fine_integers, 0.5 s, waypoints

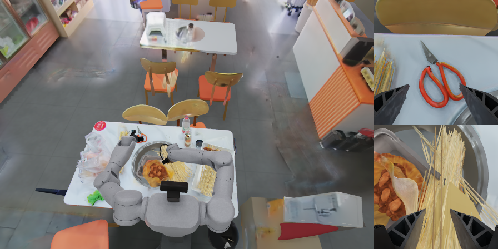R 416 78 85, 21 15 -97, 57 -82 0, 33. L 598 368 66, 65 2 -76, 3 -100 0, 72. Camera -169 -43 1407, 57 2 -82, 7 -100 3
41572,7815,8505,-28950,-9133,-3785,3289,59764,36778,6574,-29366,-440,-10747,7199

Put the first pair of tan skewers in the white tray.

41401,7846,2547,-28952,-9140,-3796,3314,59742,36776,6553,-29379,-457,-10724,7238
